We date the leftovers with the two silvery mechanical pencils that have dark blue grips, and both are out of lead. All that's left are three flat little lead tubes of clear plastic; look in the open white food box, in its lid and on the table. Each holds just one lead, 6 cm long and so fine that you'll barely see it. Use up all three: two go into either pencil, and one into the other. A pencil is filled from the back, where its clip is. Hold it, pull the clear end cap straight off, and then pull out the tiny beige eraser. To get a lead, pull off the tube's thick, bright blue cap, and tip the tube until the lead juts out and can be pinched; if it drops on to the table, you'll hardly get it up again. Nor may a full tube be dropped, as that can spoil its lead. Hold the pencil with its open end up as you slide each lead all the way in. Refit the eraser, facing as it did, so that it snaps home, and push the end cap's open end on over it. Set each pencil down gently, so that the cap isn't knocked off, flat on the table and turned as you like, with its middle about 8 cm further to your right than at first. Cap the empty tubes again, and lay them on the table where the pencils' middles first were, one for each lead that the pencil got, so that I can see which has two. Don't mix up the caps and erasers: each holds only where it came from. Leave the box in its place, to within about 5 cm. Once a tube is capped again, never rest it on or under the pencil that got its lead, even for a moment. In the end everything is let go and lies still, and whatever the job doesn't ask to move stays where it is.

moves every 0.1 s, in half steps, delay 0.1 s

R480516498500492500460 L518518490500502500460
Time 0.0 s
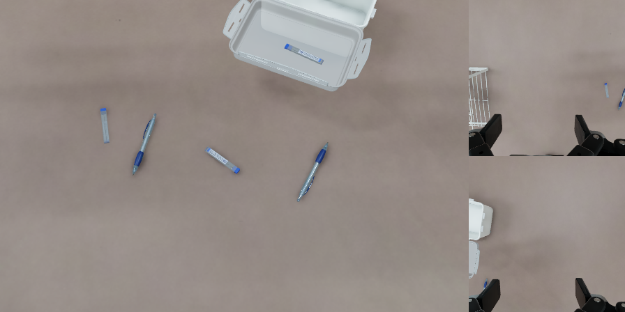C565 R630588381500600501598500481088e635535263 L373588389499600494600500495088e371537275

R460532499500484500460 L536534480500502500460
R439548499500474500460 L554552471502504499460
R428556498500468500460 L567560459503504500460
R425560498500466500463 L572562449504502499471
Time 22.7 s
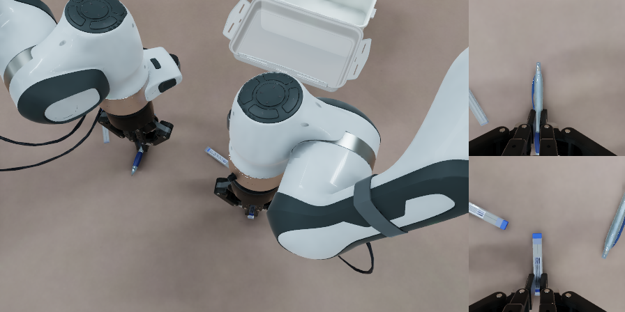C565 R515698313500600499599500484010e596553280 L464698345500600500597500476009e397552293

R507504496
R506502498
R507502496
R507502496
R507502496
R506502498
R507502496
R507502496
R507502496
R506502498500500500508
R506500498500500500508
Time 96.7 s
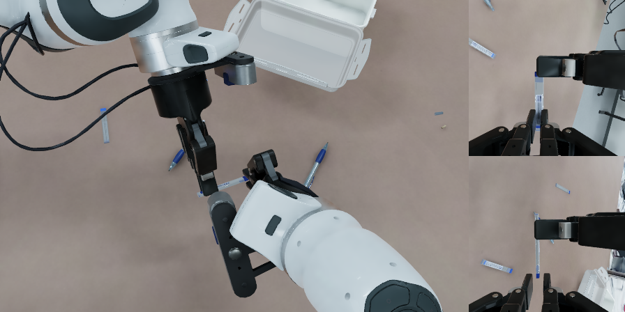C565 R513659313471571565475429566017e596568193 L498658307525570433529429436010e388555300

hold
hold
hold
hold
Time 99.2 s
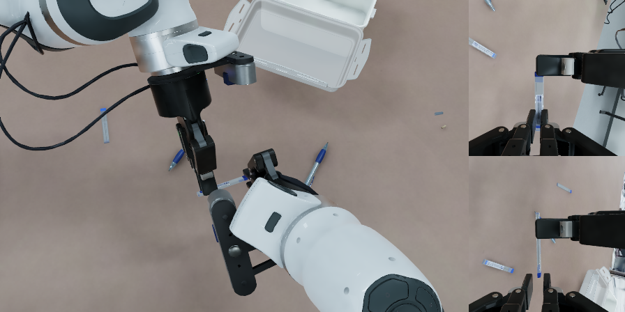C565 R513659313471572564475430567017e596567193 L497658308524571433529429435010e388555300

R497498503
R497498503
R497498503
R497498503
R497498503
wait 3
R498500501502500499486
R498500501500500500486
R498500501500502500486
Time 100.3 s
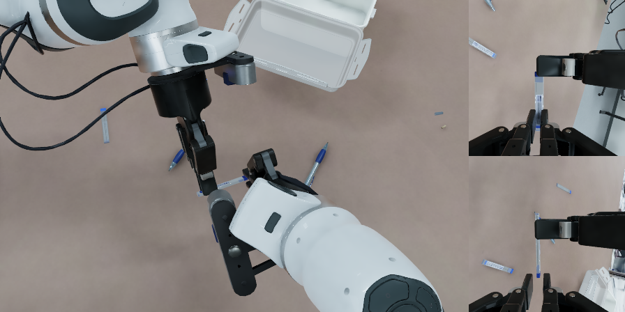C565 R513659313471571564475430567017e596567193 L497658308524571433529429435010e388555300

hold
hold
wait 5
R509500505
R519500510
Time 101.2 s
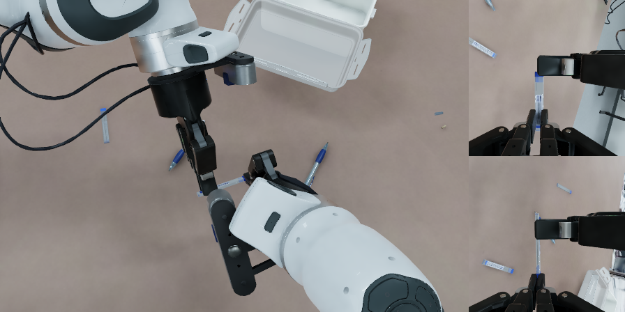C565 R513659313471572564475430567004e596567193 L497658307524571433529429436010e388555300

R519500510
R526500512
R530500514
R534500516e508468525
R536500514e510462531
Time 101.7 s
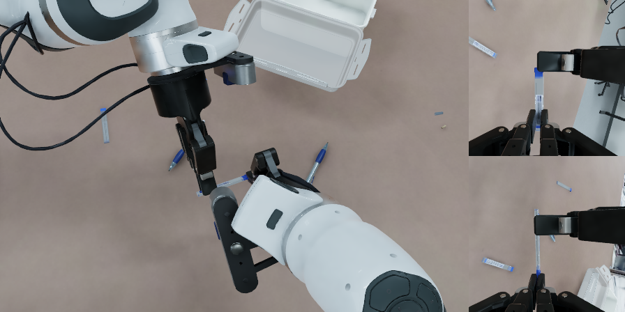C565 R514659314472572564475430567004e596567194 L497658308524571433529429436010e388555300

R533500511
R531502505
R524504498
R517504496
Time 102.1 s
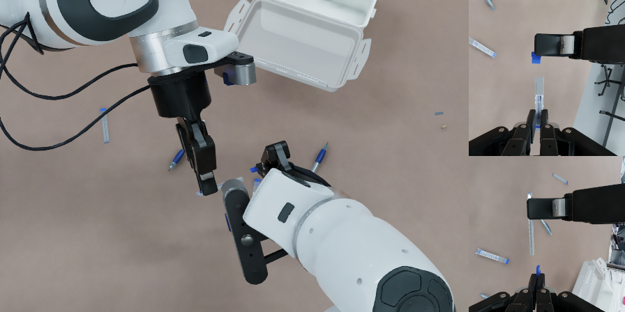C565 R517658317473570566476429566004e596566194 L497658308524571433529429436010e388555300

R513504494497494500497
R510502494498494501497
R512502495
R510504494
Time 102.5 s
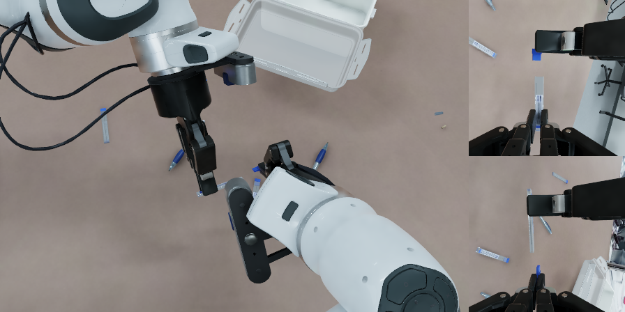C565 R518658317473570566477429566004e596565196 L497658308524571433529429436010e388555300

R511508491496496501497
R505508491494496500497
R501506492
R498502494
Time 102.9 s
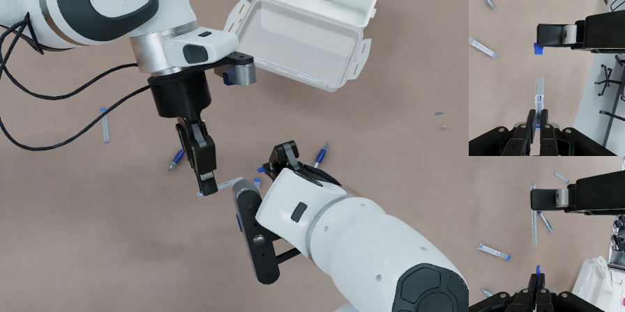C565 R520659317472571565475429566004e597562198 L497658308524571433529429436010e388555300

hold
hold
R500498506
R500498506
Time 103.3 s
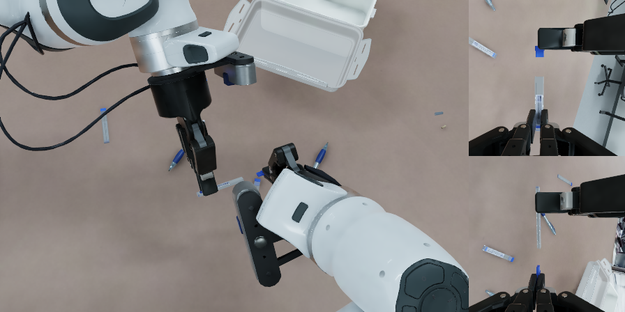C565 R520659316471572563475430567004e598560200 L497658307524571433529429436010e388555300

R500498506
R500498506
R500498506
R500498506
R498498504
R500498503
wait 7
R497500497
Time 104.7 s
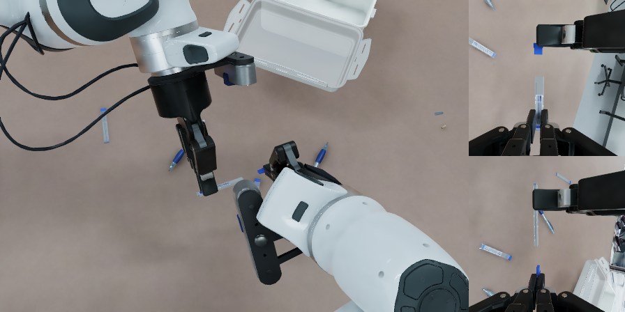C565 R520659317471571564474430566004e597560199 L497658307524571433529429436010e388555300

R496500495
R496500495
R497500497
hold
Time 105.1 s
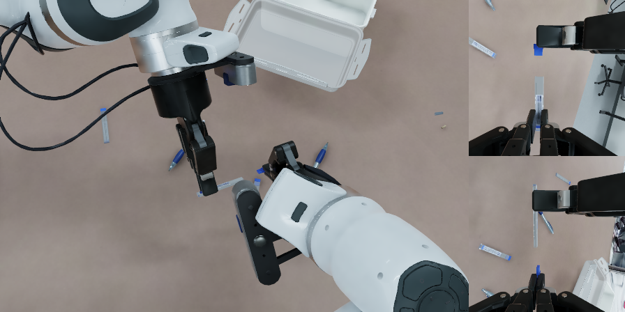C565 R520659317471571565474429566004e597561199 L497658307524571433529429436010e388555300

hold
hold
R526508507494504500497
R550512516487504497497
R579518525482506494497
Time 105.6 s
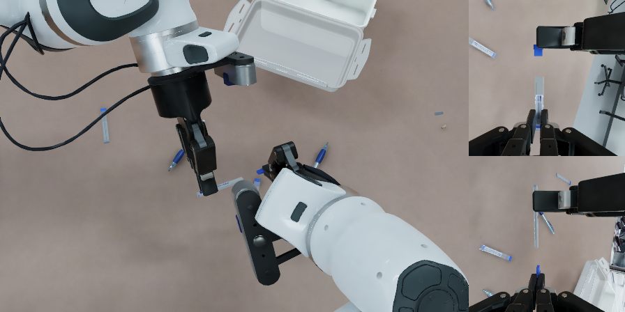C565 R520659317472571564475430567004e597560199 L497658307524571433529429436010e388555300

R598522530476506494497
R606528526471502493497e542406600
R580528508473498496497
R577536501471496496497
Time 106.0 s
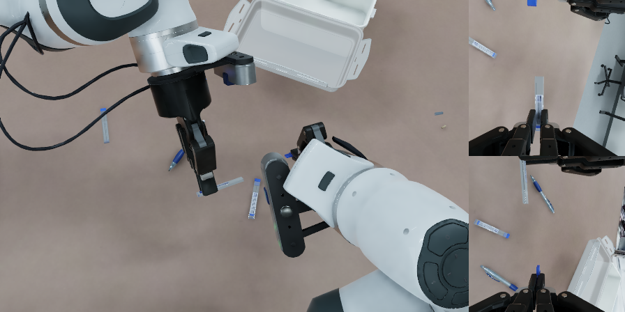C565 R532659324478575563477434571004e598557202 L497658307524571433529429436010e388555300

R577540498469496495497
R588540505469496495497
R572534502473496496497e541440580
R574536504473496496497
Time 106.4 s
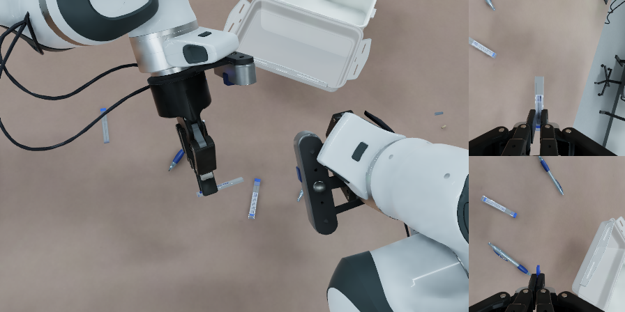C565 R543662327481581555477442578004e602550210 L497658307524571433529429436010e388555300

R576540504472496495497
R586540509472496495497
R568534506476496497497
R570536506476496497497e513476547
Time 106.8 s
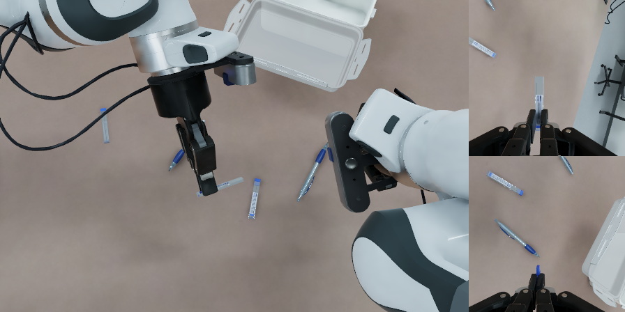C565 R555664330484587547477450584004e605546215 L497658307524571433529429436010e388555300

R570540506473496496497e504482541
R583540514473498496497
R568528516480500498497
R572526520482500497497e486494533
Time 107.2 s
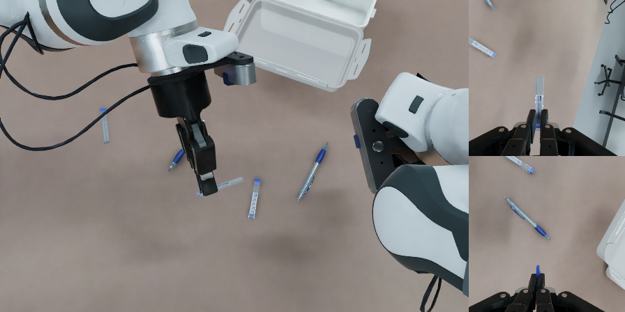C565 R565668332488592538476460589004e605544219 L497658307524571433529429436010e388555300

R576528519480500498497e483496535
R585530523479500497497
R569520523483502499497
R569518526483502499497
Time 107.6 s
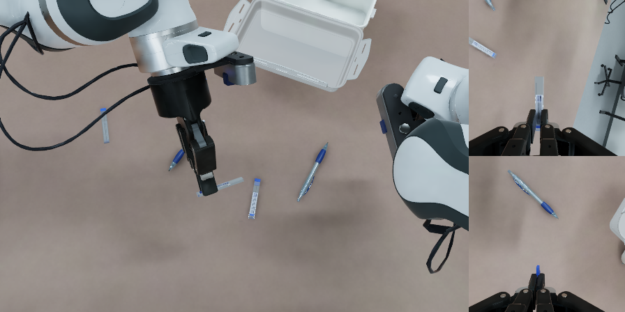C565 R577671335491595529477470593004e602544223 L497658307524571433529429436010e388555300

R570518527482500497497
R578520531481498495497e491490567
R560516525483498499497e495490562
R562518527482498500497
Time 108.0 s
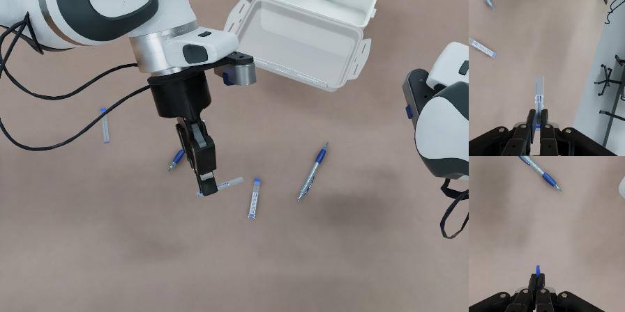C565 R588674339495597522480477595004e600544228 L497658307524571433529429436010e388555300

R563522528480498498497
R570526530477498498497
R549524524480496501497
R546528527480498504497
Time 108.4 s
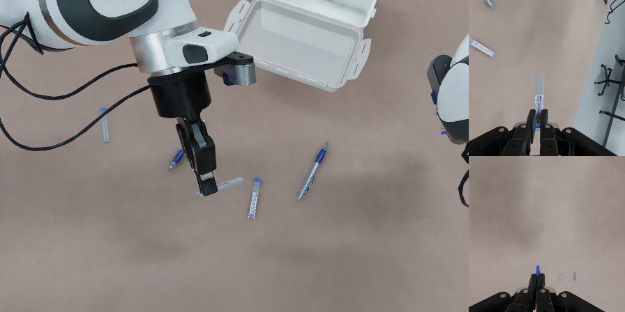C565 R601675342501599514481486597004e597544236 L497658307524571433529429436010e388555300

R545532525480496507497
R550536528477498507497
R538554526479498510497
R519562523485498513497
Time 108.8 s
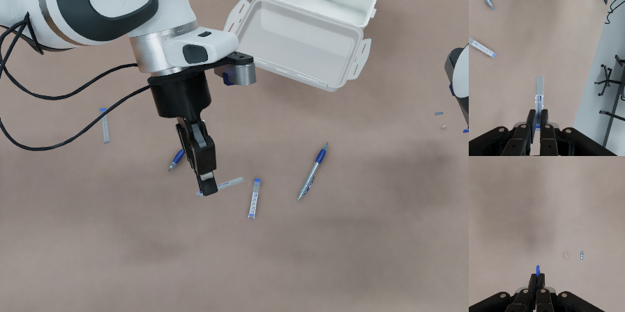C565 R613680345506600505483496598004e596544247 L497658307524571433529429436010e388555300

R497554518492496515497
R482546515497494515497
R473536512502492514497
R469532510503494513497
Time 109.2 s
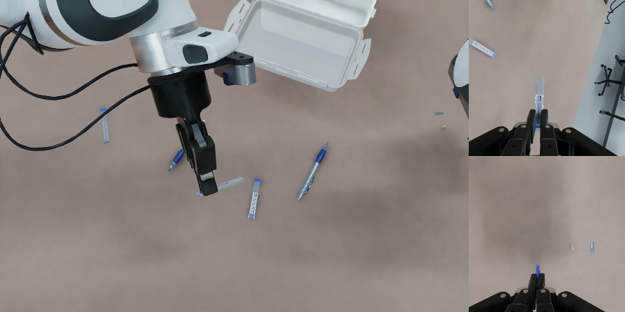C565 R618689347506600498484503599004e597545261 L497658307524571433529429436010e388555300

R469526510503494513497
R476522512505496512497
R480518514505496512497
R486516514505496509497e511502525
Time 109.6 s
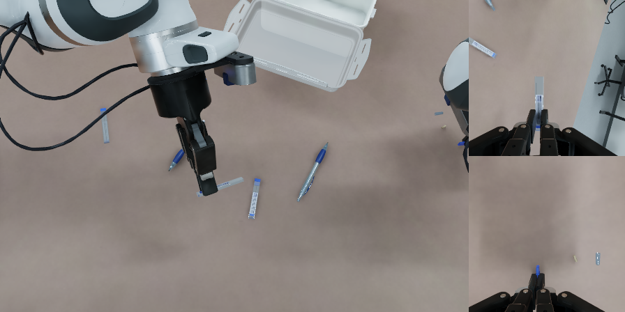C565 R615694346504600498483503599004e597546265 L497658307524571433529429436010e388555300

R490512513505496506497
R492508515505496506497
R490506513505496506497
R489506515505496506497
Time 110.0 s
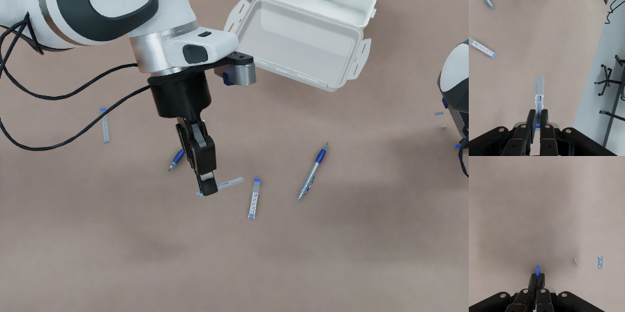C565 R615696346503600497483503599004e597547267 L497658307524571433529429436010e388555300

R489504515505496506497
R492504515505496506497
R494504515507496505497
R494504515507496505497
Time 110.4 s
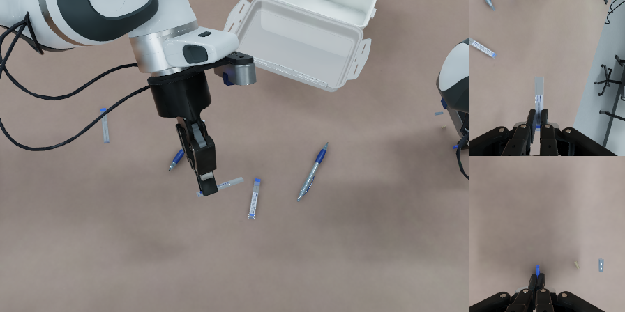C565 R615697346502600497483503599004e597547268 L497658307524571433529429436010e388555300

R494504515505496503497
R495504512505496503497
R493502514505496503497
R494502515505496503497
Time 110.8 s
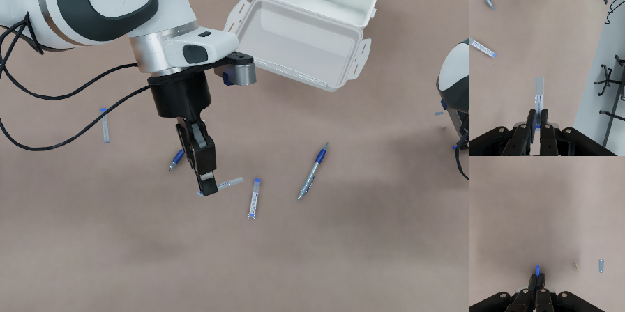C565 R615697346502600498483503598004e597547268 L497658307524571433529429436010e388555300

R494502515505496503497
R497500513
R499500508
R498500504
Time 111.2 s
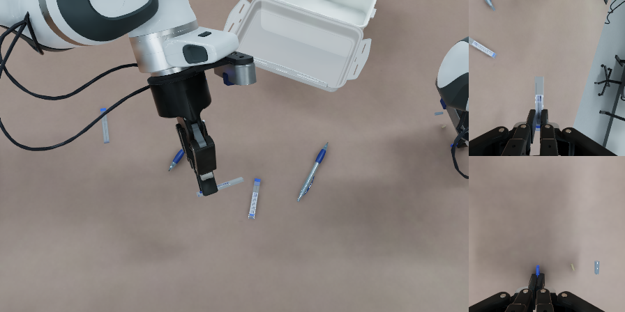C565 R614697348501600499482501598004e597547269 L497658307524571433529429436010e388555300

hold
hold
hold
hold
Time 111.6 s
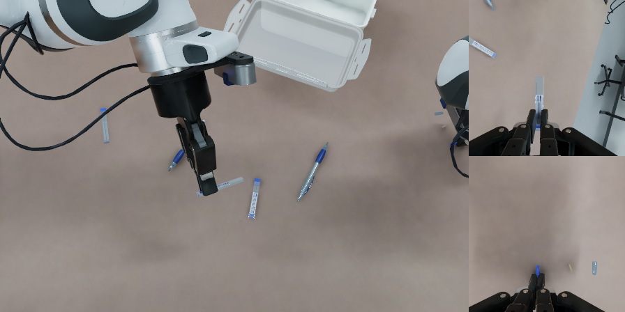C565 R614697348500600500481500598004e597547269 L497658307524571433529429436010e388555300

hold
R500500500500502500514
R500500500500502500511
R500478500500502500526
R502458499500500500515
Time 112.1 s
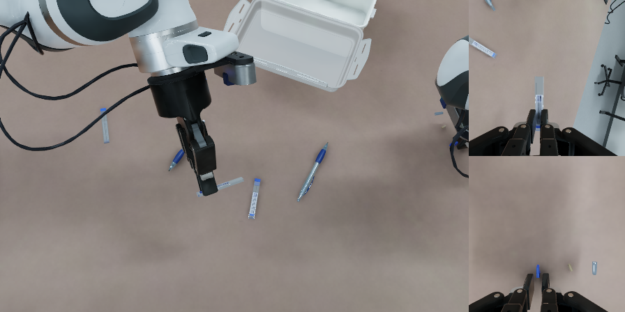C565 R614697348500600500481500598014e597547269 L497658307524571433529429436010e388555300

R500430497500500500514
R494410490
R485430479494502505500
R477460467492502509500e581456471
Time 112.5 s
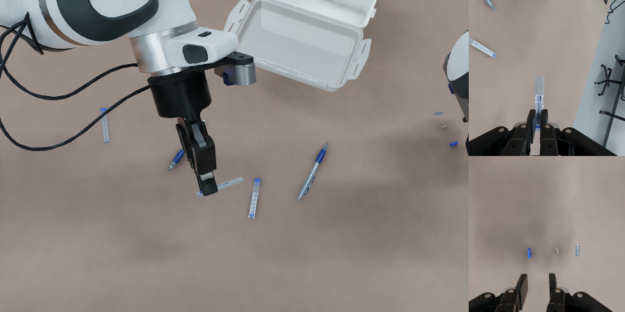C565 R616688353505600503481497598029e598545264 L497658307524571433529429436010e388555300

R484492459491502511500e570466493
R491504461491502508500
R493504467492502509500
R492502472494502508500
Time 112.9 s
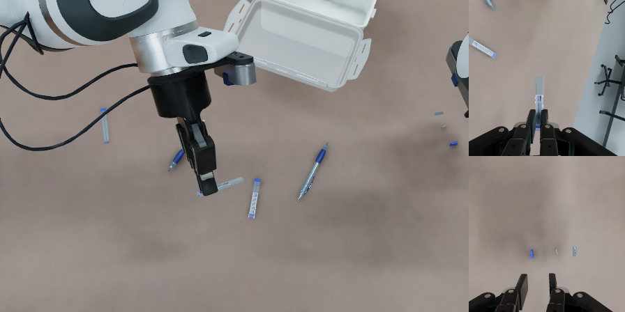C565 R615685351503600502481498598029e602542260 L497658307524571433529429436010e388555300

R488500476494500508500
R484500484496498508500
R482498491498498507500
R487498497
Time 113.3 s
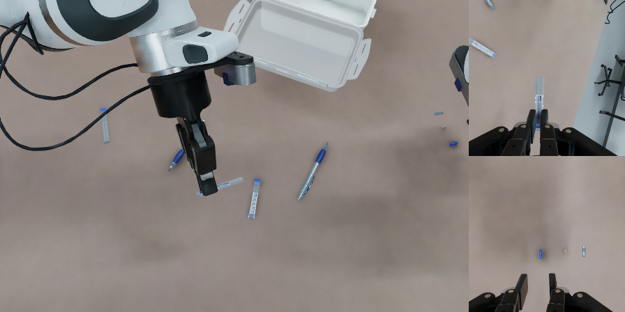C565 R615685348502600500482501598029e605541261 L497658307524571433529429436010e388555300

R494498502
R500498506
R504500505
R507500505
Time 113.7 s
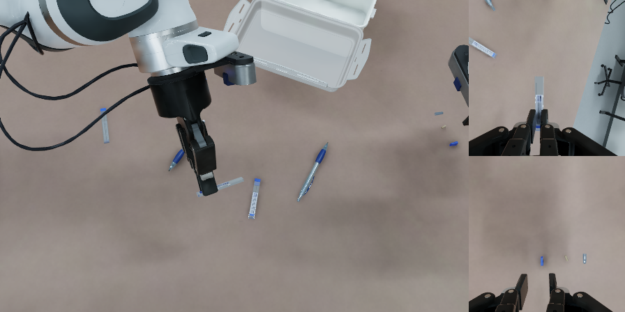C565 R613685347499600499482501598029e609540261 L497658307524571433529429436010e388555300

R505500503
R505500503
R507500502
R507502502
R507502502
R506502500
R506502500
R506502500
R507500502
R504500502
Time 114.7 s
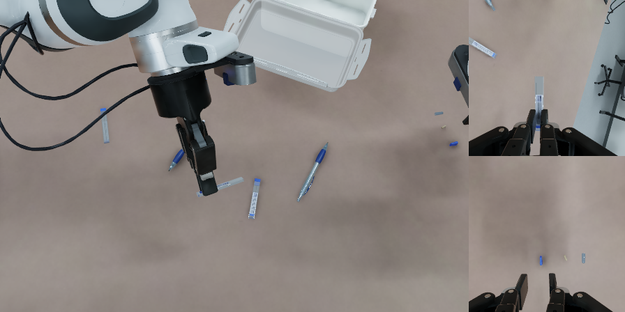C565 R613685348499600500481500598029e608540261 L497658307524571433529429436010e388555300

hold
hold
hold
hold
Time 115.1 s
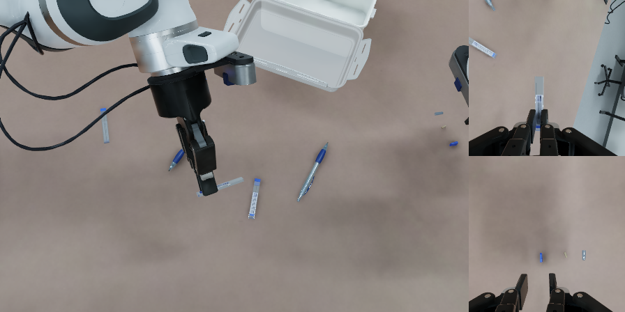C565 R614685348501600500481500598029e607540261 L497658307524571433529429436010e388555300

R496500501
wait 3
Re503500503
R496502498499500498500e503500503
R493504495497498497500e504500505
R491508492495496494500e506500508
R489512491495494491500e507500512
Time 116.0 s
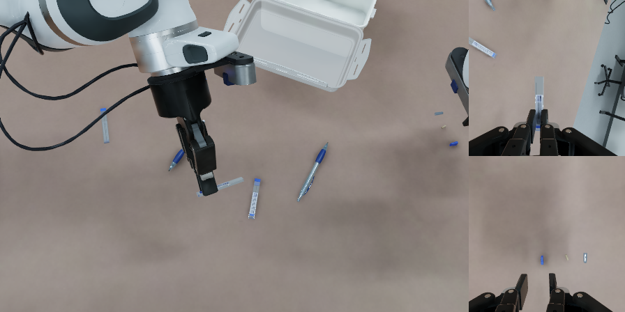C565 R613685347502600499481501598029e607540261 L497658307524571433529429436010e388555300

R484514490495494488500e513498515
R479514491495492488500e517498517
R471512490498490488500e523496518
R462510492499488490500e527494517
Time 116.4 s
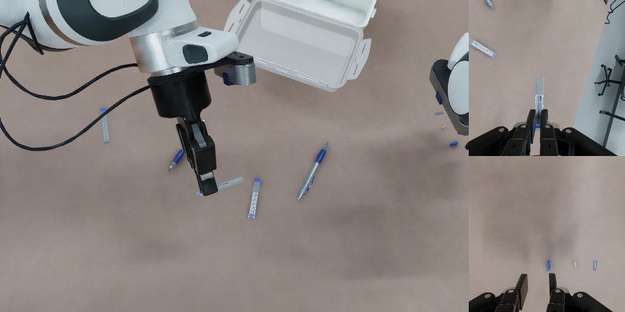C565 R612688345511599497478506597029e606541262 L497658307524571433529429436010e388555300

R454506492502486490500e534490516
R441502492504484492500e541488515
R431496493506482495500e548484514
R421490493509480498500e554482512
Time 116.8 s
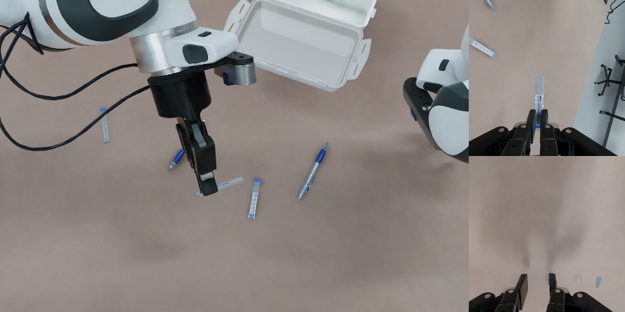C565 R607691343523597499472507596029e605542264 L497658307524571433529429436010e388555300

R415482496513480503500e559480508
R408474496517478504500e561478504
R404466497519478505500e560478499
R398458497524476506500e557478494
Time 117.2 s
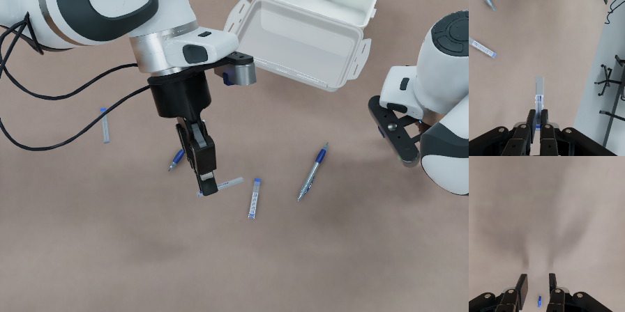C565 R595692343527596509461502592029e608541266 L497658307524571433529429436010e388555300

R394450498526476509500e556478489
R391444498529474512500e552480485
R390438496530474514500e551480480
R390432493533472517500e548480476
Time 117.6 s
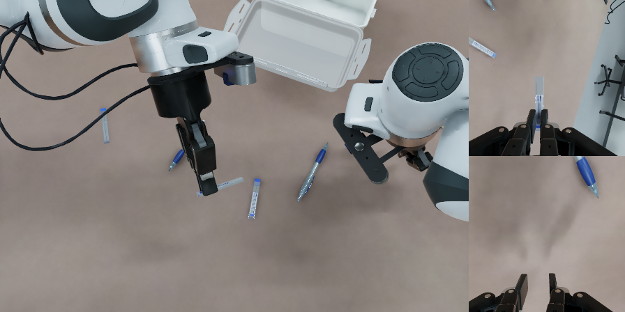C565 R578688342523594525450489586029e612540266 L497658307524571433529429436010e388555300

R391428492532472520500e545480473
R393424488532472520500e542482470
R396422483531472521500e541482468
R401420479531472521500e538484468
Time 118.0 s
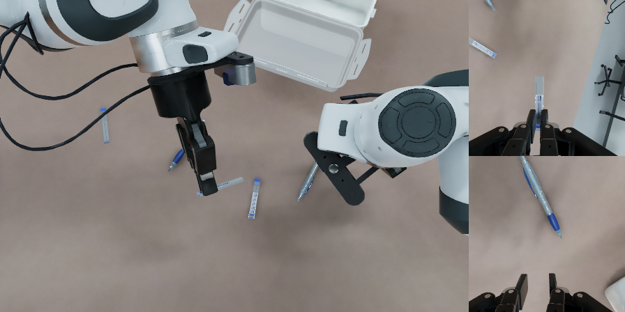C565 R561681340511590543440471575029e615538263 L497658307524571433529429436010e388555300

R407422476529472522500e536484465
R414424476526472522500e533486465
R422428472525474521500e531486466
R427432470522474520500e527488464
